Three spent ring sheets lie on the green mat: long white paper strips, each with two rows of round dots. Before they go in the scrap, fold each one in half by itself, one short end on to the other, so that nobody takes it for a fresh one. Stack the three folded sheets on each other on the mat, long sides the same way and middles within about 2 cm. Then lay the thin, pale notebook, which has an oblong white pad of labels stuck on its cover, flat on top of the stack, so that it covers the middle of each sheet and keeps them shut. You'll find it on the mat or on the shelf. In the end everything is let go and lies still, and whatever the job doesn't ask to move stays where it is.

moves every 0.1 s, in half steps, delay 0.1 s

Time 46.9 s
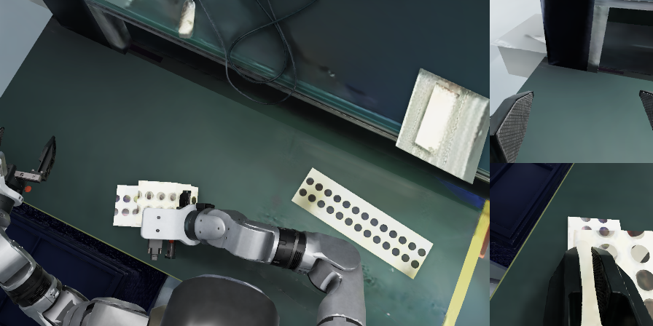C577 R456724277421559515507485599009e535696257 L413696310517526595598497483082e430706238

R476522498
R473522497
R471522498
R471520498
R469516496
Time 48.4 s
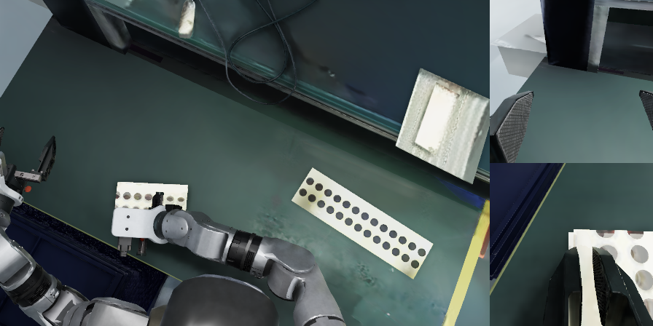C577 R443739279424562517510485598009e519698255 L413696310517526595598497483082e430706238

R491498486501494502510
R491496486501496502507
R491496488
R491496486
R492498490
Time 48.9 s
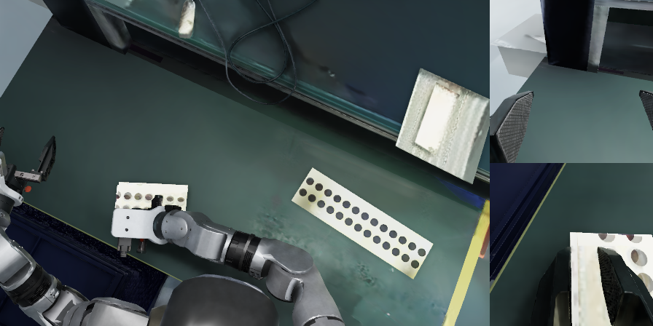C577 R443739279423562516509485598019e519698254 L413696310517526595598497483082e430706238

R495486493
R497474497
R497476499
R504476501499500503517
R511474502500500506517
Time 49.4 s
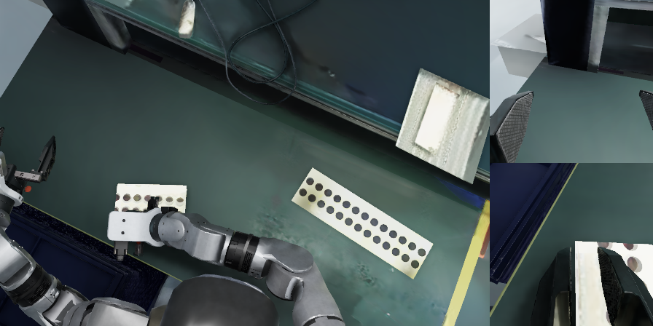C577 R442736277423562516507484598022e519698255 L413696310517526595598497483082e430706238

R515466501501500508511
R513462500500498511500
R512462498499498509500
R511470500499500509500
R510468498499500509500
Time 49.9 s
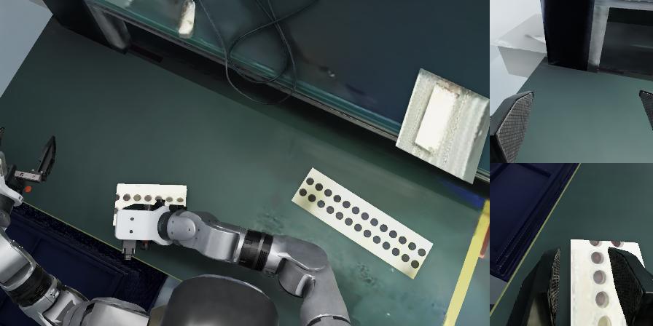C577 R445731277420558515507484598036e524698256 L413696310517526595598497483082e430706238

R511466502499500509500
R513464502499500509500
R515464501500498511500
R515462499500498511500
R511468500499500509500
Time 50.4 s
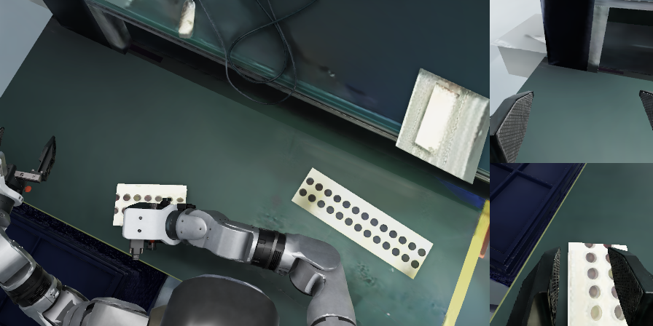C577 R448725277417553515507484598036e528698256 L413696310517526595598497483082e430706238

R504478499498500507500
R503490501
R501496504
R501496504
R501496504
R501496504
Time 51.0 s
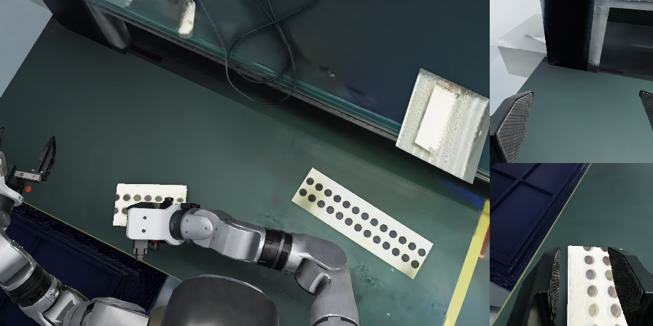C577 R449722277415551514507485599036e530697257 L413696310517526595598497483082e430706238

hold
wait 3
R504500505498502501500e504502499
R516498520492506507500e512508493
R536494540485514518500e527516482
R564494564480524526500e544524469
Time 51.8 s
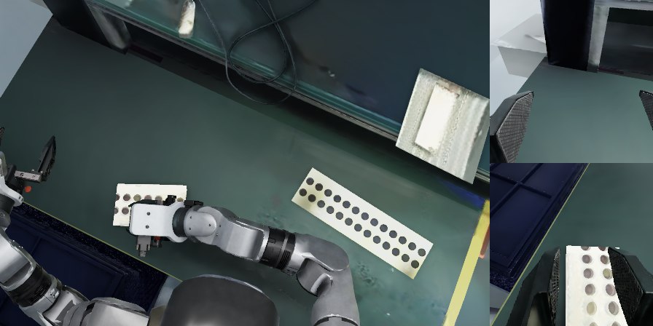C577 R451721279414548514510489599036e532698255 L413696310517526595598497483082e430706238

R592494579480530533500e555528459
R625498587483536536500e563528445
R662506584489540534500e568526431
R695516568498542529500e571520419
R721522541507540519500e572510410
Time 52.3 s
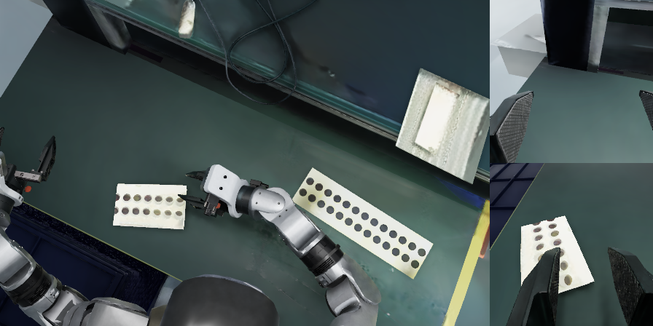C577 R477724294410531532536511593036e545704243 L413696310517526595598497483082e430706238

R736526506513536506500e569498403
R736522470516530492500e562486401
R727516439518522479500e555474406
R707506419516512467500e549464412
R679498408512504462500e540458424
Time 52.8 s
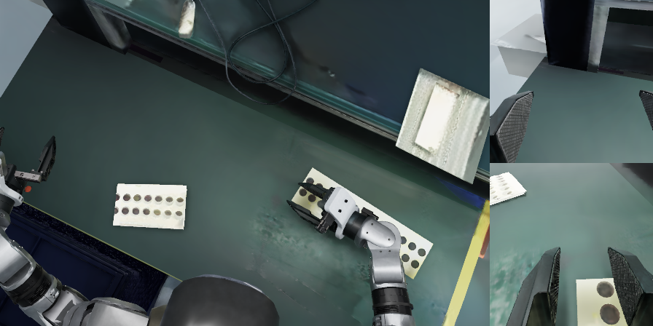C577 R528732289422531554558504581036e559703222 L413696310517526595598497483082e430706238

R647492406507498461500e532456435
R616488415503496463500e526458448
R586488431502494470500e518466462
R554490455499496479500e511476477
R528496477498498490500e505488490
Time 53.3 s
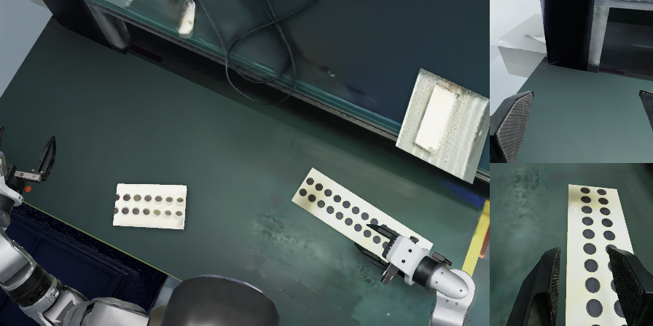C577 R555730271430547554555487582036e566695209 L413696310517526595598497483082e430706238

R514500491
R507502495
R507504495
R507502495
R507502495
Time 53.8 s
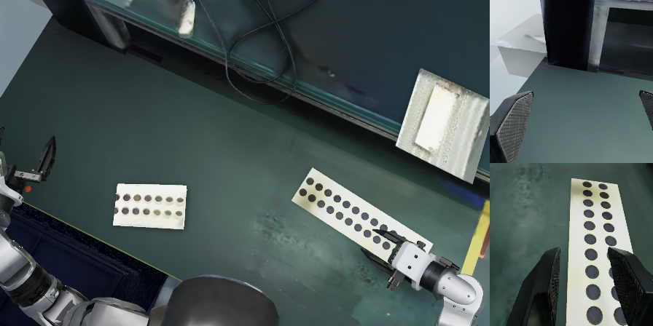C577 R556730270431549553554486583036e566694208 L413696310517526595598497483082e430706238

R505502496
R503502497
hold
hold
hold
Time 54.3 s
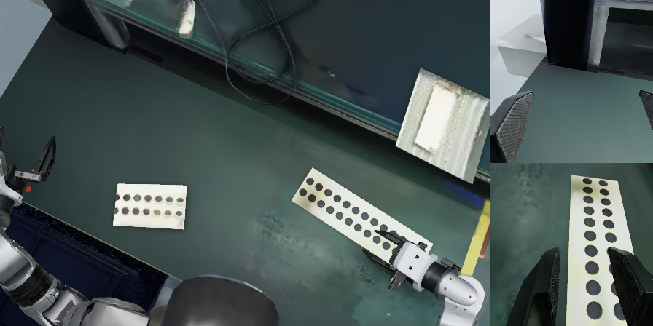C577 R557730269431550553554486583036e566694208 L413696310517526595598497483082e430706238

hold
R502512499498502494500
R504524499494502489500
R503532497491502488500
R503534497491502486500
R504534499491504486500
R503534497491502486500
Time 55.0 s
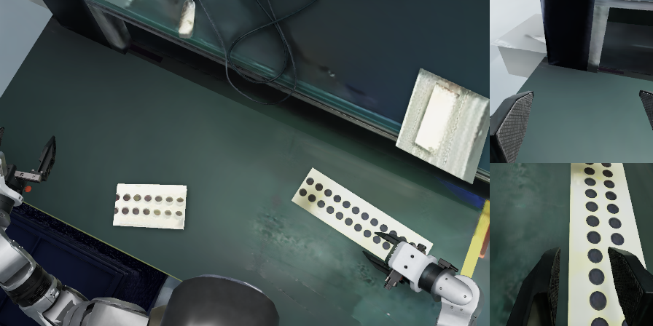C577 R558735269437557552555486582036e566694208 L413696310517526595598497483082e430706238

R501532497495500491500
R499530498
R498530501
R496530499
R496522499498500501464
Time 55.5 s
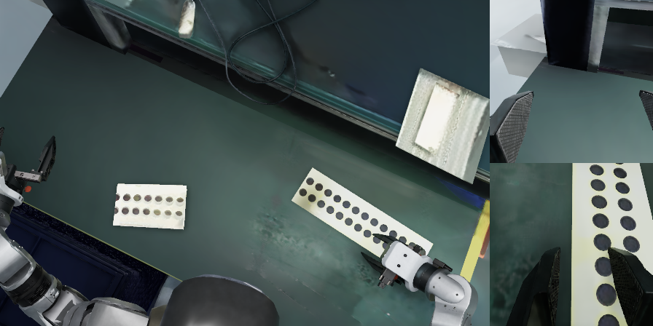C577 R559740269439560552555484582036e565695209 L413696310517526595598497483082e430706238

R497522492494500500464
R497518492494502500478
R498516494494502500491
R497516492494502500491
R499516492492502501491
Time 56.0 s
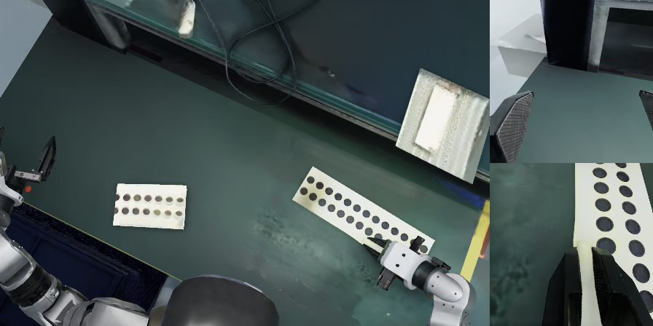C577 R558741270439559552553482583009e565696210 L413696310517526595598497483082e430706238

R497504492494502500491
R497492492494502500491
R497480492494502500491
R499472496
R497462503
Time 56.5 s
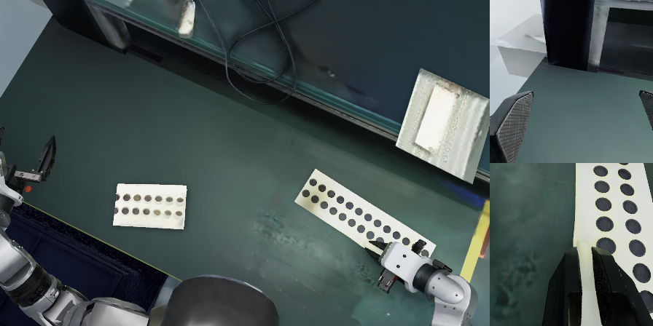C577 R559740268440562551555486582009e566694208 L413696310517526595598497483082e430706238

R498464505
R498464505
R496464506
R498462505
R497462503
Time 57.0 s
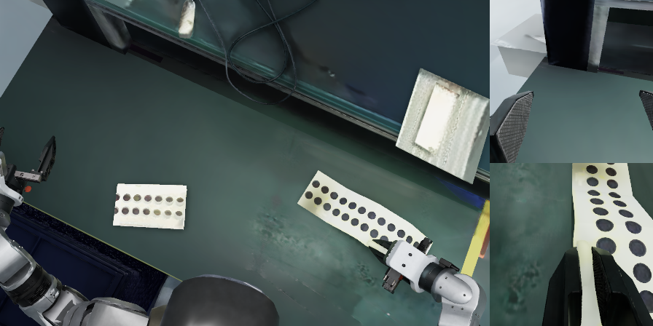C577 R559733268440562550555486583009e568690206 L413696310517526595598497483082e430706238

R499460504
R498464505
R498476505
R499488503
R501494502
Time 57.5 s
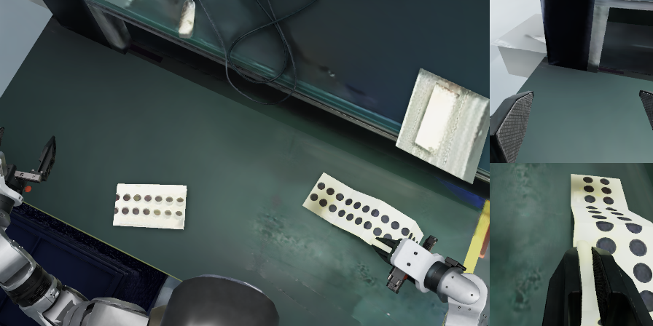C577 R559727268440562551555486582009e569687205 L413696310517526595598497483082e430706238

R501496502
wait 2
R490496508501500504491e499504504
R462490529506496511491e498512513
R419478553510492522491e498524530
R372466570512484532492e494534549
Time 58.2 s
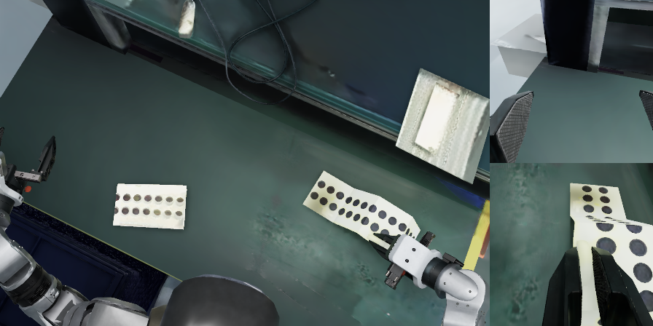C577 R555725272437558552554485583009e569688207 L413696310517526595598497483082e430706238

R335452568511476536492e491538563
R308440552508466535492e489536576
R294434525505458530492e486528584
R295434493501452521492e481520590
R312442462500450511492e478512587
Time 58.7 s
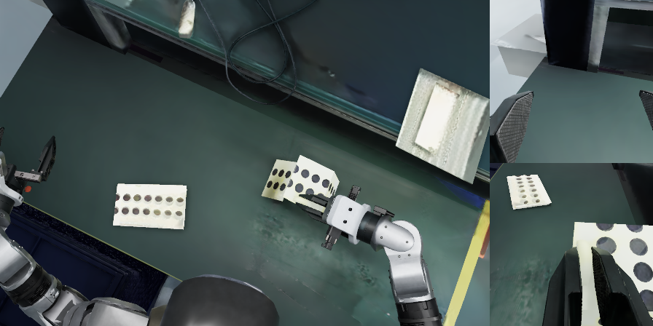C577 R519711285416536541539487591009e567694221 L413696310517526595598497483082e430706238

R343458442499452503492e479504576
R382472438499460498492e481498560
R425488453501474496492e486498539
R462496471499486498492e492500520
R483498489500494500492
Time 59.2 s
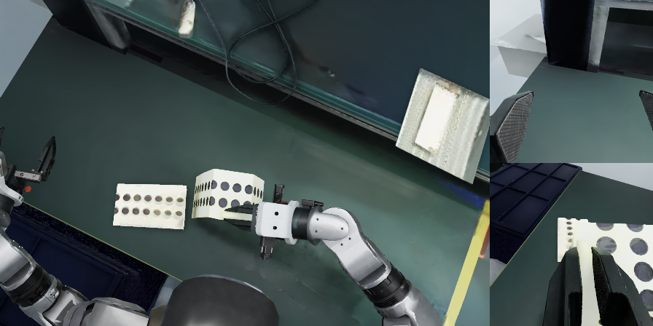C577 R492702276407534516513487598009e563695235 L413696310517526595598497483082e430706238

R490496497
R493496498
R493496498
R493496498
R494498500
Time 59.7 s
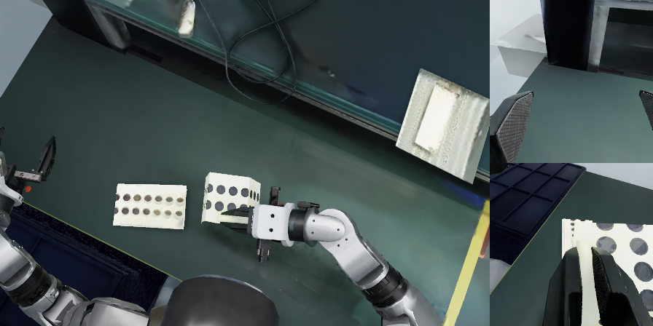C577 R491702276407534515511488599009e563695236 L413696310517526595598497483082e430706238

R496498499
hold
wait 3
R494510500
R487520498500502500492
R482528498
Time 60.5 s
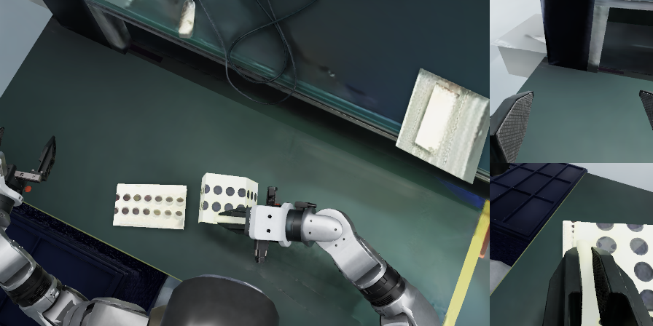C577 R490703275407533514510487599009e563696236 L413696310517526595598497483082e430706238

R487524498499504498492
R481518500499502496492
R475514501499502492492
R468514499498500490492
R470514500498500488492
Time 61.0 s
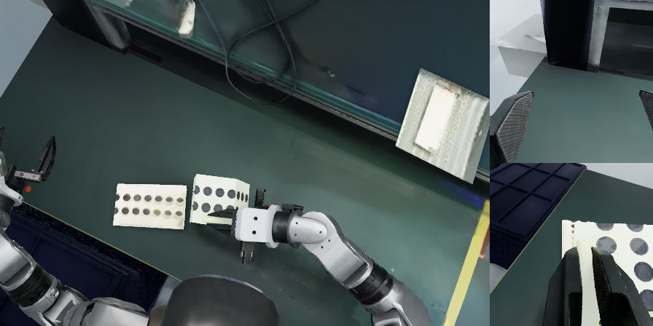C577 R485706276408535516511486598009e560698238 L413696310517526595598497483082e430706238

R477514500497500491492
R478518499496502489492
R478524499497502486492
R477528500498502482492
R477530500498500482492
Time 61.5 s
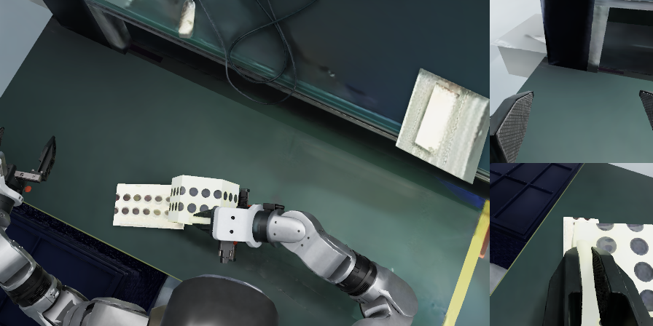C577 R479709276411543516510486598009e555698244 L413696310517526595598497483082e430706238

R479532501498500482492
R484530502498502484492
R486530503498502484492
R484532504497502486492
R482532504497502486492
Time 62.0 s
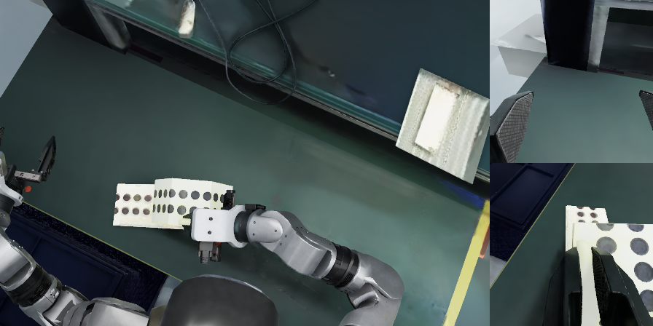C577 R475714276416553515508485599009e550698249 L413696310517526595598497483082e430706238

R482534504499502485492
R482532504499502485492
R482534504499502485492
R478526504498502490492
R474520503
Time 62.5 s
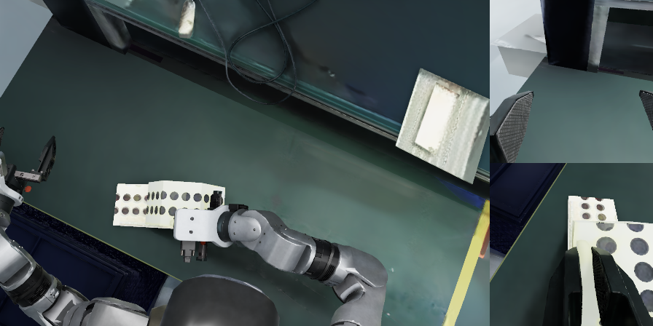C577 R470720276421560514507486599009e545698252 L413696310517526595598497483082e430706238

R472516504
R470514506
R472512506
R470512505
R472516504
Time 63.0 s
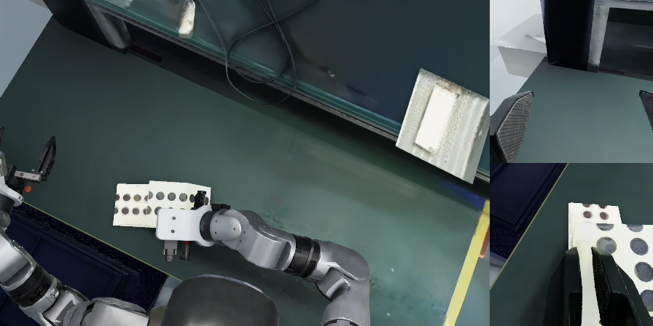C577 R463722276422561515507485599009e538699254 L413696310517526595598497483082e430706238

R472518504
R474522505
R478522504
R481526505500502494492
R481530505500502494492
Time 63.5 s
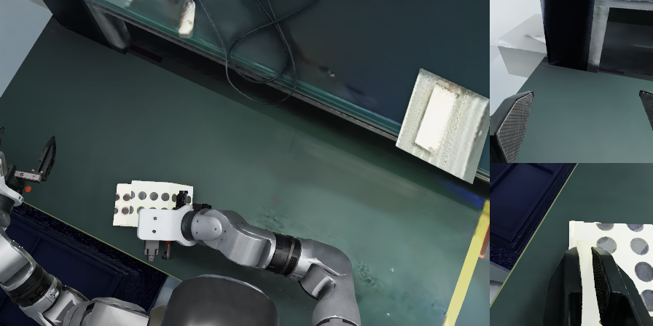C577 R455723276421559514507485599009e532699255 L413696310517526595598497483082e430706238

R481532505498502494492
R481532505498502494492
R481532507498504494492
R481530505
R472522499
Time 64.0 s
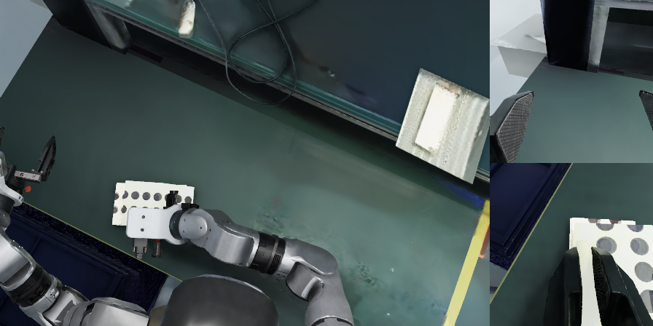C577 R451729277423562515508485599009e527700254 L413696310517526595598497483082e430706238

R475526501
R475526501
R482518498
R486522497
R486526497
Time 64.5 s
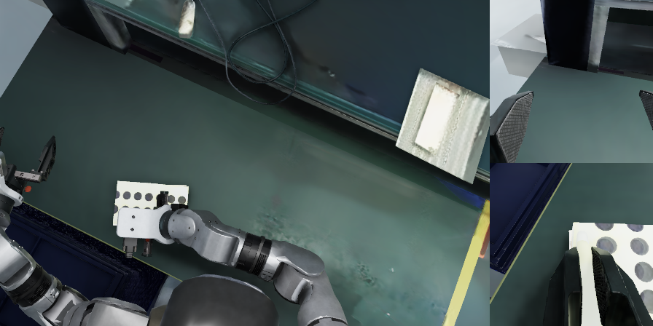C577 R446733278423562516508485599009e522700253 L413696310517526595598497483082e430706238

R482530496
R488520496
R492510495500498500514
R495502493500498500510
R495502493500498500507
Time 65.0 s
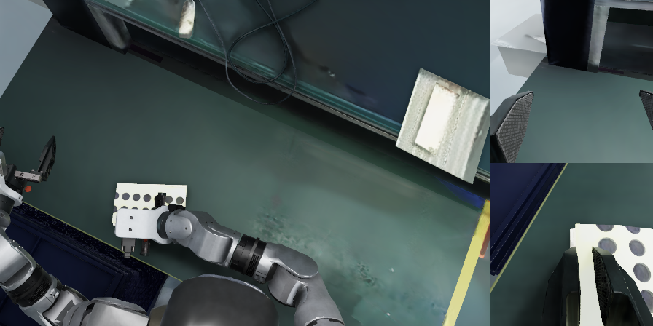C577 R444738278423562516508485599015e520701252 L413696310517526595598497483082e430706238

R495500493
R495500493
R496500495
R497488497
R499476498
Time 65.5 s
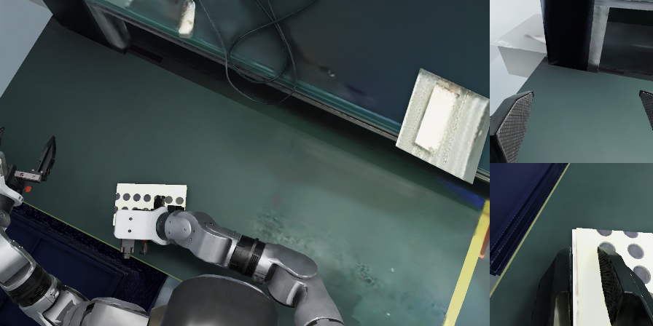C577 R444738278423562516508485599019e520701252 L413696310517526595598497483082e430706238

R499478498
R503474501501500502539
R507472502499500503539
R509464501499500503526
R509462501499500503507
